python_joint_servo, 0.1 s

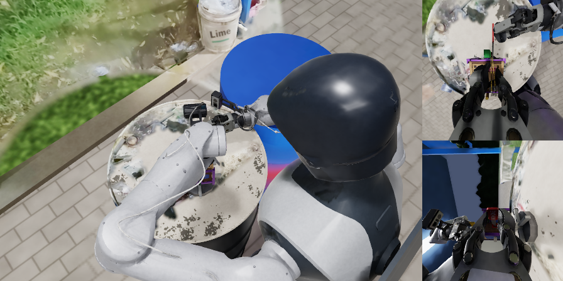R joints -24 -37 -2 -86 71 -28 26, 480 -72 136, 44 90 2, -1 3 -100, 22. L joints -29 -58 15 -115 -23 38 -44, 404 4 219, 38 -31 -87, -64 -77 -1, 8. Camera -13 398 1192, 36 -37 -86, -72 -70 0
right.servo_j([-0.425, -0.654, -0.027, -1.508, 1.233, -0.489, 0.452])
right.gripper.move(0.022)
left.servo_j([-0.501, -1.006, 0.268, -2.015, -0.401, 0.666, -0.776])
left.gripper.move(0.008)

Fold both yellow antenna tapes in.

right.servo_j([-0.431, -0.677, -0.025, -1.464, 1.252, -0.507, 0.496])
right.gripper.move(0.000)
left.servo_j([-0.505, -1.013, 0.267, -2.018, -0.401, 0.685, -0.775])
